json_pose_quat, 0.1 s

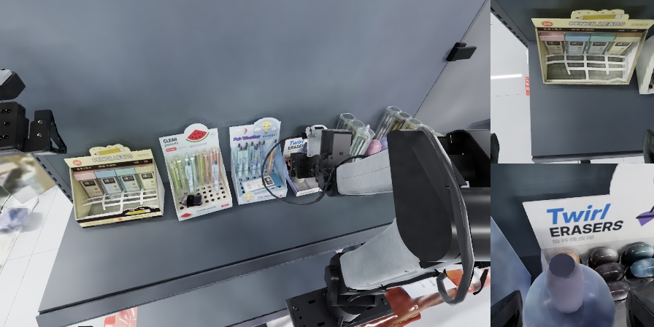R 360 -299 95, 85 -7 -52, -10 -99 -3, 70. L 281 272 317, 49 0 -87, -2 -100 -1, 98. Camera -83 -4 562, 70 -18 -69, -25 -97 0
{"right": {"position": [0.360, -0.299, 0.095], "rotation": [0.011, 0.871, -0.049, 0.488], "gripper": 0.070}, "left": {"position": [0.281, 0.272, 0.317], "rotation": [0.001, -0.968, 0.012, -0.251], "gripper": 0.098}}

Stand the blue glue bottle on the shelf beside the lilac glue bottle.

{"right": {"gripper": 0.067}}
